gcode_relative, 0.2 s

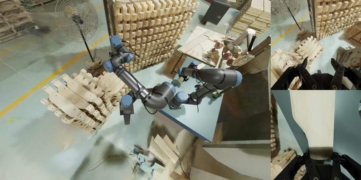R 322 -484 47, -1 0 -100, -88 -48 0, 63. L 373 346 424, 49 0 -87, -1 -100 -1, 88. Camera -391 309 1113, 49 -11 -87, -11 -99 7

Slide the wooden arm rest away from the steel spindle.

T1 G91 G1 X1.6 Y1.1 Z-0.8 A0.0 B0.1 C-0.2 S22.1
